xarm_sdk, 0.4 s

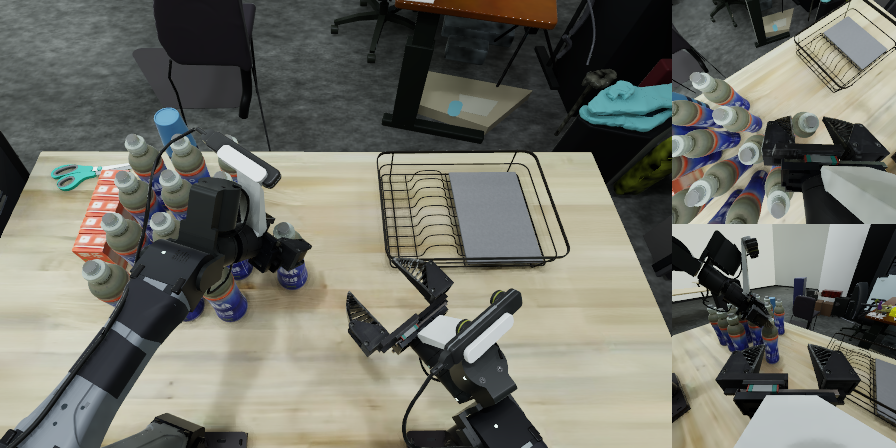R 243 -83 244, 80 61 0, 61 -80 0, 92. L 355 76 220, 58 -46 -68, -62 -78 0, 67. Camera -2 -5 848, 50 -2 -86, -1 -100 1
right.set_servo_cartesian([243.4, -82.5, 244.5, 120.7, -89.7, 96.6])
right.set_gripper_position(837)
left.set_servo_cartesian([354.6, 75.8, 220.3, 180.0, -47.5, -38.6])
left.set_gripper_position(613)

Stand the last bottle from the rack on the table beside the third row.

right.set_gripper_position(840)
left.set_servo_cartesian([332.6, 92.7, 223.6, 179.0, -44.5, -37.6])
left.set_gripper_position(621)
